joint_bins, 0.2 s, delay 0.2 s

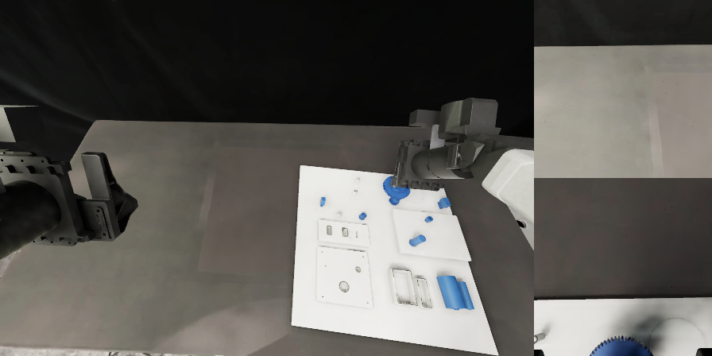R joints -7 119 95 -34 0 0, 483 -309 64, 52 -7 -85, -12 -99 1, 30. L joints -1 72 73 -40 1 0, 344 243 236, 78 -3 -62, -3 -100 1, 74. Camera 212 8 533, 52 1 -85, 1 -100 0

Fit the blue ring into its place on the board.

137 125 122 133 129 129 0 128 128 128 128 128 128 255
